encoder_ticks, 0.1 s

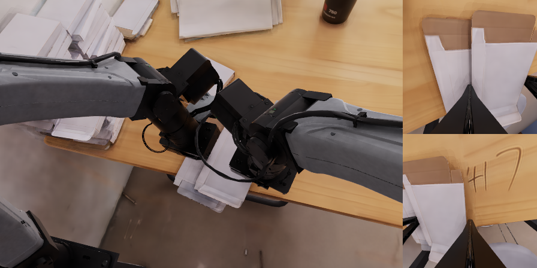R joints 52 109 72 -45 4 68, 235 -24 33, 14 6 -99, -27 -96 -9, 0. L joints -34 102 58 -34 14 -21, 259 88 20, 1 -31 -95, -24 -92 30, 0. Camera 40 -10 558, 43 19 -88, 23 -97 -10
2644,3290,2868,1532,2097,2824,0,1664,3214,2705,1658,2213,1806,0

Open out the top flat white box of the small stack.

2646,3291,2874,1526,2096,2824,0,1647,3207,2717,1656,2228,1786,0
